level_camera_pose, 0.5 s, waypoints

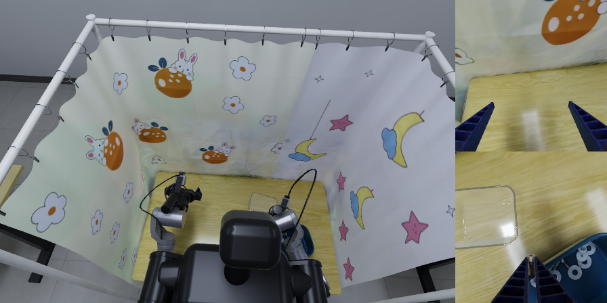R 292 1280 456, 16 89 43, 93 0 -36, 10. L -161 1145 567, 15 58 80, 99 -1 -17, 103. Camera 1386, 2 83 56, 100 -3 0
R573820364516589543593500464010 L460786392515558580599499483103

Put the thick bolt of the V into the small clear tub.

R562821379514589543595500469000
